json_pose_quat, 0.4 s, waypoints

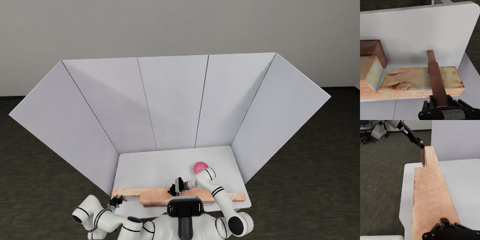R 281 93 157, 1 72 -70, 100 -2 0, 0. L 256 473 182, 72 -2 -69, 2 100 0, 30. Camera -77 34 1421, 66 -4 -75, -5 -100 1
{"right": {"position": [0.281, 0.093, 0.157], "rotation": [0.273, -0.658, -0.644, -0.278], "gripper": 0.000}, "left": {"position": [0.256, 0.473, 0.182], "rotation": [0.393, 0.008, 0.919, -0.006], "gripper": 0.030}}

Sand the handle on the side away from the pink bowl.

{"right": {"position": [0.280, 0.091, 0.154], "rotation": [0.269, -0.661, -0.645, -0.274]}, "left": {"position": [0.257, 0.495, 0.184], "rotation": [0.398, 0.013, 0.917, -0.008], "gripper": 0.000}}
